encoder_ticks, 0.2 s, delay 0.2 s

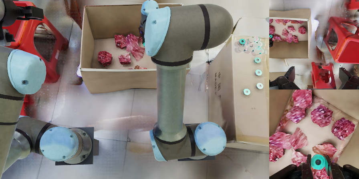R joints 95 -51 110 -149 -90 -112, 555 -83 286, -1 0 -100, -89 -46 1, 29. L joints 72 -127 112 -103 -82 -16, 368 322 814, 48 0 -88, 0 100 -1, 87. Camera -47 4 1377, 29 -1 -96, -4 -100 0
3125,1472,3294,350,1030,773,29,2871,600,3324,878,1110,1871,87

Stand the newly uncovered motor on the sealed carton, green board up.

3025,1327,3418,371,1029,673,0,2871,600,3324,878,1110,1871,88
